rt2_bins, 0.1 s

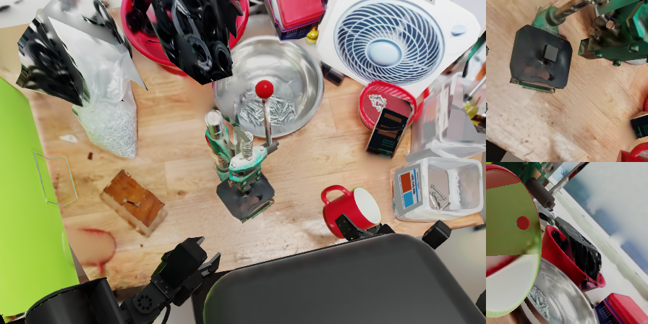R 199 -204 199, 88 45 -12, 25 -67 -70, 90. L 175 116 230, 37 -53 -77, -82 -57 0, 39. Camera 164 40 950, 25 -5 -97, -21 -98 0

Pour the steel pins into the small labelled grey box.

0 126 148 124 116 117 143 93 128 128 128 128 128 128 160
